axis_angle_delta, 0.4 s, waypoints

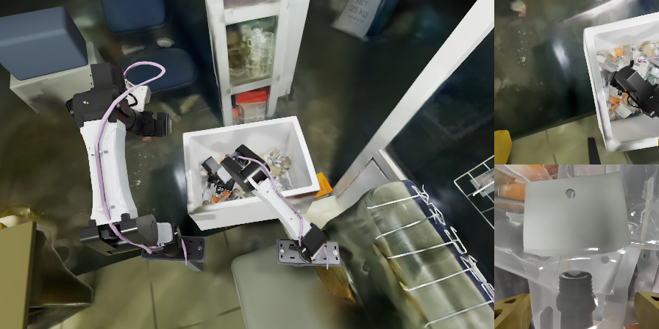R 359 110 107, 37 11 -92, -26 -94 -21, 66. L 270 275 641, 48 3 -87, 3 -100 -1, 94. Camera -155 -16 1212, 48 1 -88, 3 -100 1

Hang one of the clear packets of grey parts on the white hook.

right position: 0.1 0.0 0.0; rotation: 0.94 -0.35 -0.04 0.5; gripper: 0.3
